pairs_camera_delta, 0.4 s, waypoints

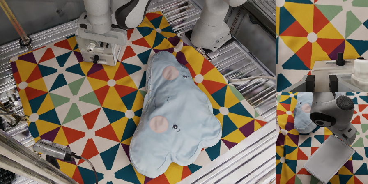R -145 -205 920, -1 49 87, -97 -21 10, 19. Camera 869, 1 -50 -87

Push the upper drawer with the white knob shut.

position x=+1 y=-7 z=+1 rotation rx=-1.1 ry=+0.4 rz=+0.1 grip=+1
